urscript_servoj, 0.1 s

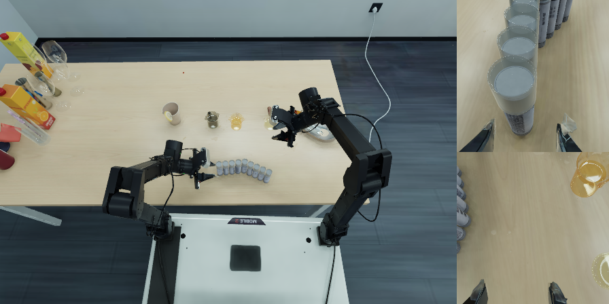R joints 14 100 86 -57 -35 -61, 354 -111 151, 8 62 -78, 99 -15 -2, 46. L joints -8 82 30 -12 56 62, 232 130 53, 12 -86 -50, -99 -15 2, 46. Camera -159 45 957, 47 3 -88, 3 -100 -1
servoj([0.2408, 1.7455, 1.4981, -0.9910, -0.6122, -1.0693]) # right
rq_move(122) # right
servoj([-0.1406, 1.4322, 0.5173, -0.2118, 0.9712, 1.0769]) # left
rq_move(122) # left

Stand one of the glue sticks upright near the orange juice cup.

servoj([0.3249, 1.8405, 1.6647, -1.0951, -0.5725, -1.0784]) # right
rq_move(123) # right
servoj([-0.2175, 1.4776, 0.4996, -0.0229, 0.9226, 0.9220]) # left
rq_move(123) # left
